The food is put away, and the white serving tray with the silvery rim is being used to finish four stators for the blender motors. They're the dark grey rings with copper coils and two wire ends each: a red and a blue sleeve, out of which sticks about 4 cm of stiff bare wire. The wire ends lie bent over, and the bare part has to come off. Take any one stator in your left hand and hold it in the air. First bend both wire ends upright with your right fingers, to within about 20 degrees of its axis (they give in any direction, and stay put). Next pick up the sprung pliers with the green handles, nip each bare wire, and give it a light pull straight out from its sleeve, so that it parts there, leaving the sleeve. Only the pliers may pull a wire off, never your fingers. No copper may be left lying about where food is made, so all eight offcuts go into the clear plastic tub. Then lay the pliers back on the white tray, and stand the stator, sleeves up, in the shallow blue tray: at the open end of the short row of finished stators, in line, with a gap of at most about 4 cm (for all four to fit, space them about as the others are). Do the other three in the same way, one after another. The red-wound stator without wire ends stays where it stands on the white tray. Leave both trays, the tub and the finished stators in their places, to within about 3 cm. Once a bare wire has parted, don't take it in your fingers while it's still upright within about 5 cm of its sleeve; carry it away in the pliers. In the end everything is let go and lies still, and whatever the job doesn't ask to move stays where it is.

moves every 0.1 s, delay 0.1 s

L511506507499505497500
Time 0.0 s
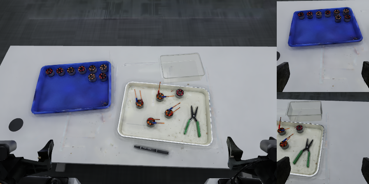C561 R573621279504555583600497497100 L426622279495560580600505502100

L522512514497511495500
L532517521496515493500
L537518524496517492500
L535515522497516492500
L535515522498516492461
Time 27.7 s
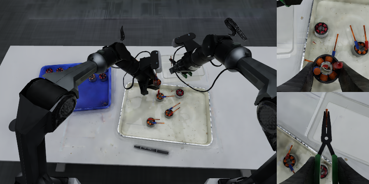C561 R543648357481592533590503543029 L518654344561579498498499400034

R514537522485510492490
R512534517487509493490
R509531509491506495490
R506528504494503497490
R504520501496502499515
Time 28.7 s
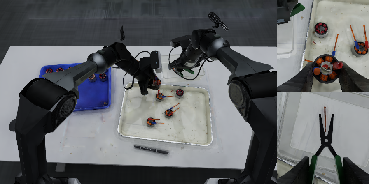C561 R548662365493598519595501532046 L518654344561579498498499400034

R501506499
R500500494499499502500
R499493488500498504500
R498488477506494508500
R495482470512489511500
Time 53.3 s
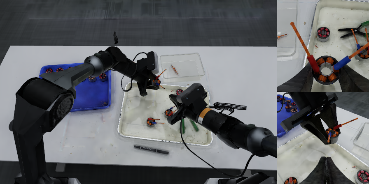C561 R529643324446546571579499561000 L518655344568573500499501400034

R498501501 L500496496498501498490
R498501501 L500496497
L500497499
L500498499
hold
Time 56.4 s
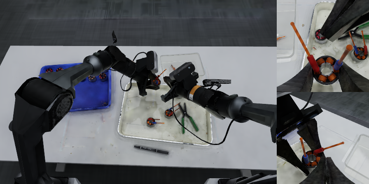C561 R526645345445546570579501561000 L518653343570572498498499400034

R505510525
R504508521
R499498509
R494489501
R489484495
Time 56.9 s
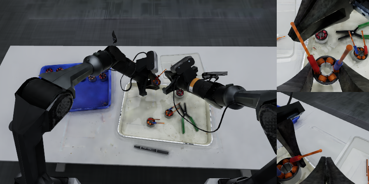C561 R528648353445545570579501561000 L518653343570572498498499400034

R487480492
R483481489
R482484488
R482488489
R484491490
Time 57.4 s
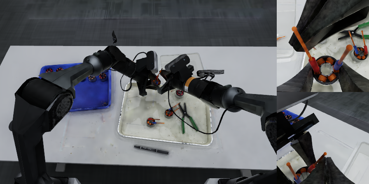C561 R521643350445546570579501562000 L518653343570572498498499400034

R490494493
R496496496
R508499492501501498500
R517502487501503497500
R524509478498506496500
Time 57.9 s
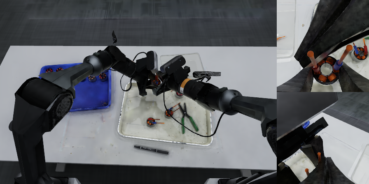C561 R518642349445545570579501561000 L518653343570572498498499400034

R529513473495510495500
R531515471493512494500
R522512479494509495500
R521515476493507495540
R522518472492508495540
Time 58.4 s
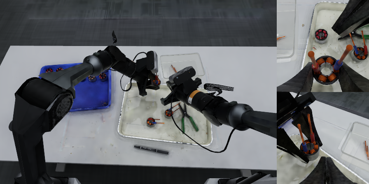C561 R529647339456553573586500551005 L518653343570572498498499400034

R525522466490509495540
R520518473492507495539
R520517473492507496526
R522519470491507496511
R525522465489508495500
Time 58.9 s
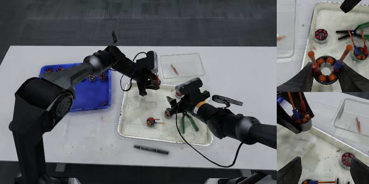C561 R537653330467562571591501542068 L518653343570572498498499400034

R520518472491506496500
R518520473492505496500
R517520474492505497500
R517521474493505497500
R515517478494505497500
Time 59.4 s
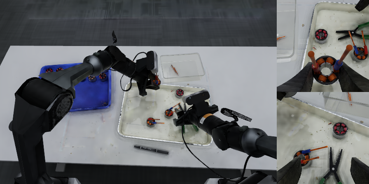C561 R545661319476571566595501533069 L518653343570572498498499400034

R511512483496504498500
R508511488496503498500
R505511490497502498500
R504512491497501498500
R504513491496501498500
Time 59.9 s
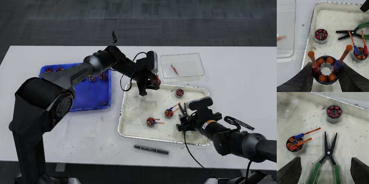C561 R548665315481574564596501527069 L518653343570572498498499400034

R505512491496501498500
R504512491496502498500
R504512491496502498500
R504510492497501498500
R503507493498500498500
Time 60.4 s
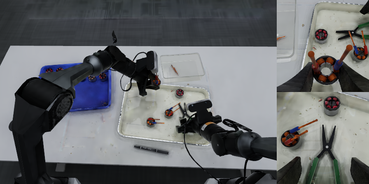C561 R549669314484577562597501524069 L518653343570572498498499400034

R502505493
R502504494
R502504494
R502505494
R502504495
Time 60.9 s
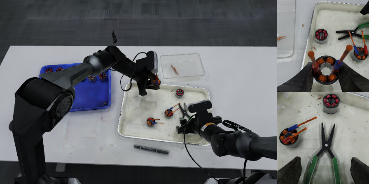C561 R549669313485577562597500524069 L518653343570572498498499400034

R501502497
hold
hold
hold
R500506501
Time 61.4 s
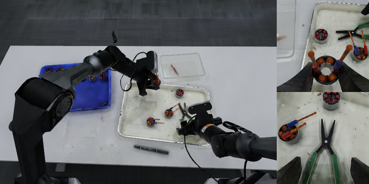C561 R550670312485578561597499525069 L518653343570572498498499400034

R500513503499501500500
R499517504
R498518505500502501500
R498516504
R498514504
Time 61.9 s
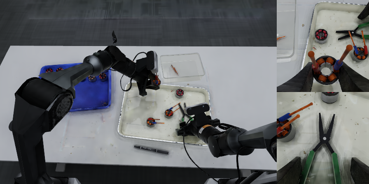C561 R550675313487579560597498523069 L518653343570572498498499400034

R498508502
R498503501
R498500500500500501475
R499500499500500501475
R499501499500500501486
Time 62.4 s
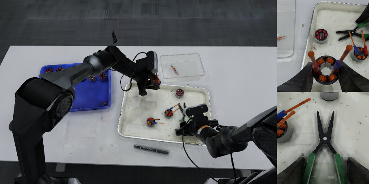C561 R550679314487578561597499522053 L518653343570572498498499400034

hold
hold
hold
R500491493499499501506
R501482487499497501500
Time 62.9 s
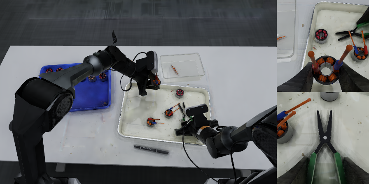C561 R550678314487578561597499522048 L518653343570572498498499400034

R503472471499493502500
R505466458500489501500
R503467460501488502500
R499470467501487502500
R492471485501490502500
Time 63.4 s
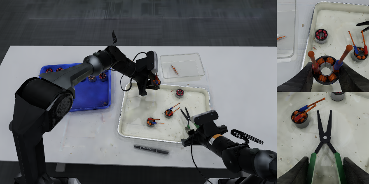C561 R550667302477577560594503533047 L518653343570572498498499400034

R487470497501490502500
R477463517503490500500
R470454533505489500500
R466451544506489499500
R465453548505489498500
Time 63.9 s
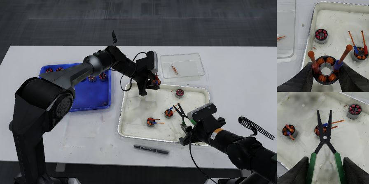C561 R544655303467575557590505544047 L518653343570572498498499400034

R470461543503491498500
R474467538502493499500
R484479524501496499500
R492489512
R498495504
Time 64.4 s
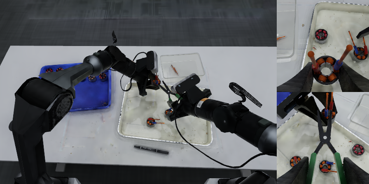C561 R531641320463573557584500555047 L518653343570572498498499400034

R500496502
R499495502
R499495502
R499495502
R500497502
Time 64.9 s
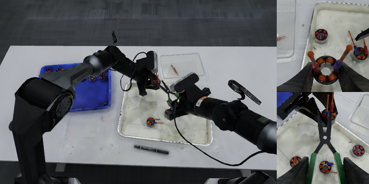C561 R531641320463574556583500555047 L518653343570572498498499400034

R501498501
hold
hold
hold
hold
R496500506
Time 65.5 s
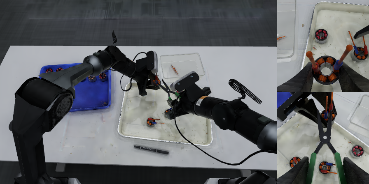C561 R531640320463574556584500555047 L518653343570572498498499400034

R493501513
R491501516
R491501517
R494500512
R496500507
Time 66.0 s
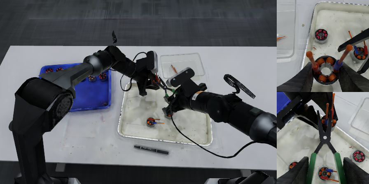C561 R529641324463575555583500556047 L518653343570572498498499400034

R499500504501500501490
R499500503
R499499503502500501460
R500500503501501501460
R500500502501501500471
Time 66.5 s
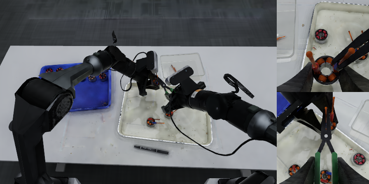C561 R528640325462574556583501556029 L518653343570572499498500400034

R499500501501500500471
R499500501500501500471
R500493501
R500485501
R500479500
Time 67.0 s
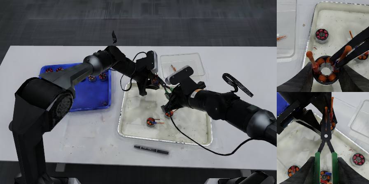C561 R528640326463574556583500555029 L518653344570572499499500400034

R500473500
R500477500
R500485499
R501494497
R502497496
